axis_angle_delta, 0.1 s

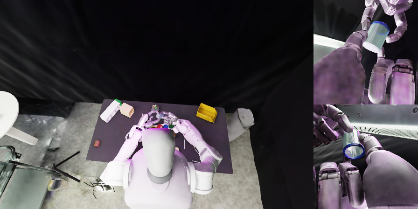R 449 -4 224, -27 79 55, -66 -57 50, 37, tips -46 -73 199, -46 -122 200, -25 -78 97, -4 -80 91, 14 -84 82. L 443 20 234, 24 -97 -7, 96 23 14, 36, tips -45 79 194, -45 129 195, -22 83 95, -3 85 90, 15 90 78. Camera -93 -1 1357, 50 3 -87, 4 -100 -1

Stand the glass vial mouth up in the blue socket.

right position: 0.0 0.0 0.0; rotation: -0.64 0.76 0.09 0.1; gripper: 2.1; ring: 0.0 0.0 0.0; little: 0.0 0.0 0.0
left rotation: -0.12 -0.90 -0.42 0.1; gripper: 2.4; thumb: 0.0 -0.1 0.0; index: 0.0 -0.1 0.0
